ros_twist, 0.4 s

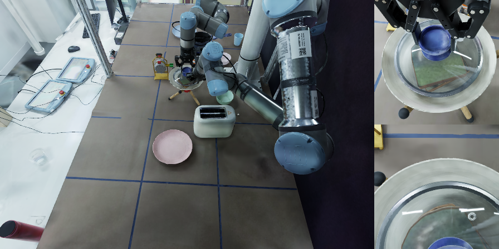R 399 185 230, 1 0 -100, -100 1 -1, 58. L 347 335 287, 18 -43 -89, -97 -22 -9, 20. Camera 371 1121 1008, 1 -57 -82, -100 -4 1

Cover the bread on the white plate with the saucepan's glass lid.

right_twist: {linear: {x: 0.000, y: 0.000, z: -0.001}, angular: {x: 0.00, y: 0.00, z: 0.00}}
right_gripper: {position: 0.080}
left_twist: {linear: {x: 0.000, y: 0.000, z: 0.000}, angular: {x: 0.00, y: 0.00, z: 0.00}}
left_gripper: {position: 0.059}
